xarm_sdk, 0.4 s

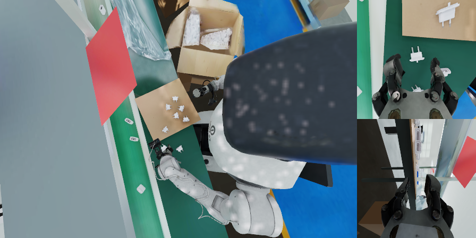R 164 -297 12, 84 54 1, 0 -1 100, 40. L 343 107 51, 25 -34 -91, -80 -60 0, 70. Camera 246 52 1007, 2 -16 -99, -100 -9 0
right.set_servo_cartesian([163.7, -297.4, 12.3, 89.7, -0.4, 122.4])
right.set_gripper_position(283)
left.set_servo_cartesian([343.2, 106.7, 51.1, 179.8, -25.0, -52.9])
left.set_gripper_position(497)

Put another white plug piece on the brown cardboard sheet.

right.set_servo_cartesian([163.8, -297.3, 12.3, 89.6, -0.4, 122.4])
right.set_gripper_position(280)
left.set_servo_cartesian([342.2, 106.1, 37.0, 180.0, -25.1, -51.6])
left.set_gripper_position(506)
